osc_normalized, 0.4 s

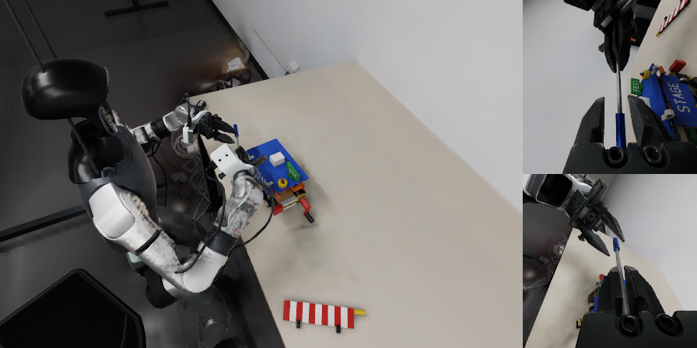R 296 -6 205, 25 95 -15, 80 -12 58, 5. L 294 53 203, 50 -86 4, -15 -13 -98, 24. Camera 117 -545 792, 26 58 -77, 92 -40 0

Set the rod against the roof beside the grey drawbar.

[0.000, 0.000, 0.000, 0.000, 0.000, 0.000, 1.00, 0.024, -0.043, -0.002, 0.000, 0.000, 0.000, 0.43]
